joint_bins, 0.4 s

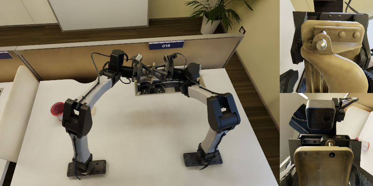R joints 11 101 61 61 -69 90, 386 -72 321, 15 98 13, 34 7 -94, 52. L joints -27 111 96 -9 71 -49, 363 -52 312, -16 -98 -14, -33 -8 94, 67. Camera -153 32 969, 53 -3 -84, -8 -100 -1

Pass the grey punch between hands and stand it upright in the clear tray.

128 128 128 128 128 128 33 127 128 127 129 127 127 208
